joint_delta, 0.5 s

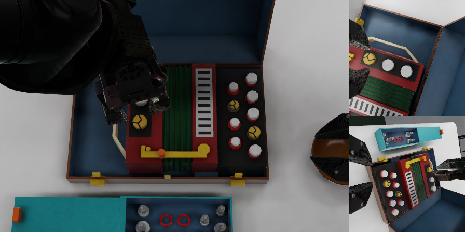R joints -42 -82 62 -119 -47 17 36, 387 -193 153, 20 70 -68, 96 -27 0, 30. L joints -114 17 -138 -93 -167 8 49, 447 73 108, 0 0 -100, 32 -95 0, 36. Camera 159 0 861, 36 2 -93, 3 -100 -1

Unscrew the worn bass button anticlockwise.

R500500500500500500500499 L504485482508507500480475
